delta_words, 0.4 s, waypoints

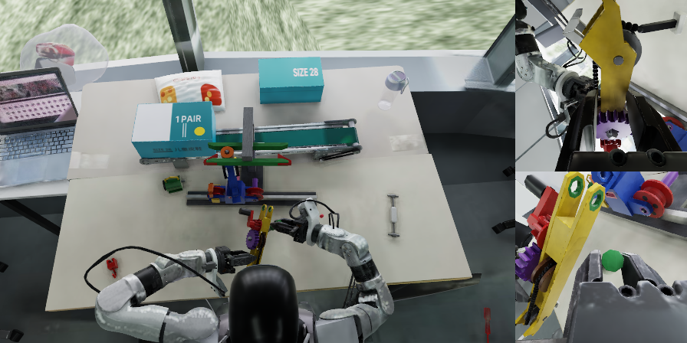R 34 962 315, -86 36 36, 50 60 62, 16. L -37 959 228, 87 43 23, -49 74 47, 24. Camera 1063, -1 90 45, 100 2 0

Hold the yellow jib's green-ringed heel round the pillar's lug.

R left 17 up 10 away 36 tipaway 5 ccw 2 tipright 1 close 16 L right 11 up 12 tipnear 7 ccw 13 tipright 14 close 24
